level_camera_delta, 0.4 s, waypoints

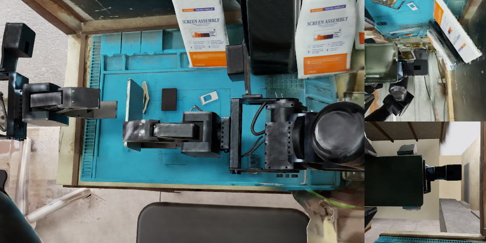R -202 570 95, -100 1 4, 1 100 0, 68. L -243 568 143, 99 13 0, 13 -99 -6, 88. Camera 726, -22 96 19, 97 23 0

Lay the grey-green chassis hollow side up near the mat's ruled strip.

R499500499500500501489 L521501495493506489501
